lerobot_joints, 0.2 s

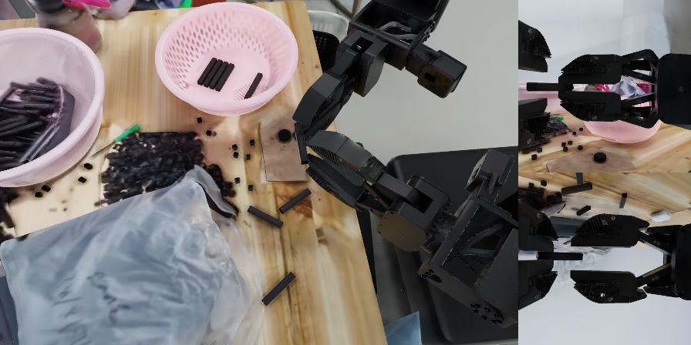R joints -29 -48 46 -125 37 13 13, 517 0 131, 70 71 -6, 9 0 100, 10. L joints -67 67 -87 -129 -16 18 8, 509 42 135, 70 -71 -6, -9 0 -100, 31. Camera 607 273 549, -5 -45 -89, -99 10 1
{"right_j1.pos": -29.0, "right_j2.pos": -48.2, "right_j3.pos": 45.7, "right_j4.pos": -125.5, "right_j5.pos": 37.5, "right_j6.pos": 12.8, "right_j7.pos": 13.3, "right_grip.pos": 12, "left_j1.pos": -66.6, "left_j2.pos": 66.7, "left_j3.pos": -86.5, "left_j4.pos": -129.4, "left_j5.pos": -16.1, "left_j6.pos": 17.7, "left_j7.pos": 7.6, "left_grip.pos": 38}

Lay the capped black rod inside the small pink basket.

{"right_j1.pos": -29.0, "right_j2.pos": -48.2, "right_j3.pos": 45.7, "right_j4.pos": -125.5, "right_j5.pos": 37.5, "right_j6.pos": 12.8, "right_j7.pos": 13.3, "right_grip.pos": 0, "left_j1.pos": -66.7, "left_j2.pos": 66.8, "left_j3.pos": -86.5, "left_j4.pos": -129.2, "left_j5.pos": -15.9, "left_j6.pos": 17.6, "left_j7.pos": 7.2, "left_grip.pos": 40}
